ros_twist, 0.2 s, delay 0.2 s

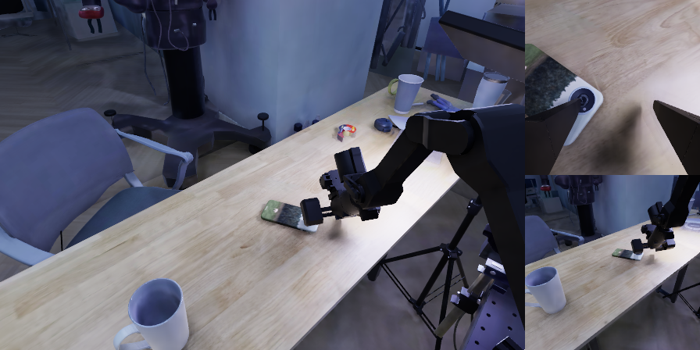R 432 -279 25, 50 -32 -80, -54 -84 0, 86. Camera 165 248 595, 54 -56 -62, -72 -70 0

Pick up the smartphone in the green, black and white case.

twist: {linear: {x: -0.006, y: 0.033, z: 0.000}, angular: {x: -0.01, y: -0.01, z: 0.05}}
gripper: {position: 0.086}
